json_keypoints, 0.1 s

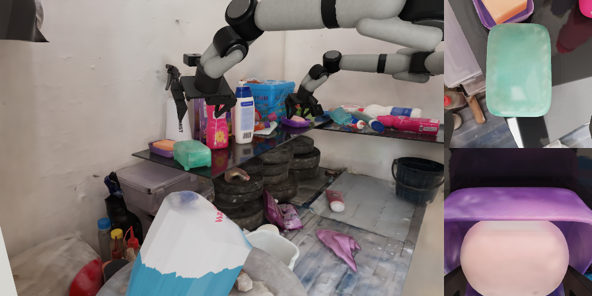R 581 -301 310, 37 -19 -91, 47 88 1, 63. L 549 303 422, 50 -26 -82, -46 -89 0, 88. Camera 62 841 574, 58 -75 -31, -79 -61 0
{"right": {"points": [537.2, -278.8, 419.0, 561.7, -337.9, 309.4, 600.6, -264.9, 310.0]}, "left": {"points": [488.5, 334.4, 521.2, 524.1, 255.0, 422.3, 573.9, 351.3, 422.5]}}

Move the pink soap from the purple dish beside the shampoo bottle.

{"right": {"points": [534.5, -275.3, 459.1, 559.4, -332.1, 349.4, 595.5, -264.4, 349.4]}, "left": {"points": [488.5, 334.5, 521.1, 523.7, 254.5, 422.2, 574.2, 352.2, 422.3]}}
